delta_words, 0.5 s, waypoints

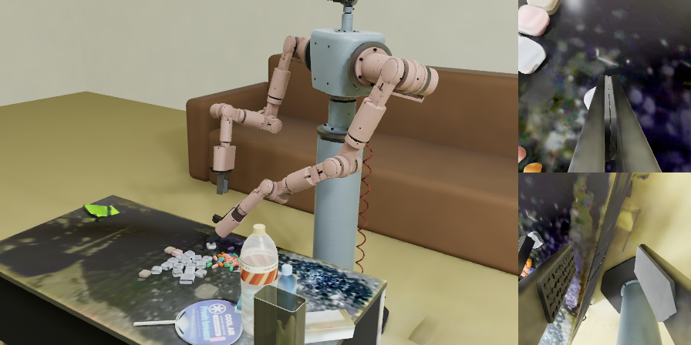R -151 791 1950, -7 97 -23, 28 24 93, 50. L -182 910 1741, -64 74 19, 29 0 96, 0. Camera 943, 0 34 94, 100 0 0

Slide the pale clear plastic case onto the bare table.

R right 0 L right 35 down 1 away 44 tipnear 1 cw 20
